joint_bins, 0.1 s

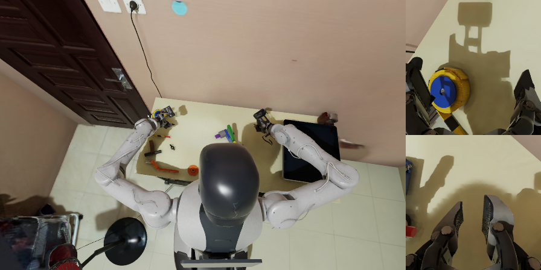R joints 39 -22 -52 -104 4 -3 21, 497 -280 125, 56 40 -73, 56 -83 -2, 24. L joints 21 -30 -12 -83 46 -22 -17, 569 289 89, 62 -41 -68, -76 -52 -38, 104. Camera 26 56 1227, 34 1 -94, -1 -100 -1

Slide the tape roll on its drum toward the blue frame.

128 128 128 128 128 128 128 51 125 125 126 137 114 125 115 233
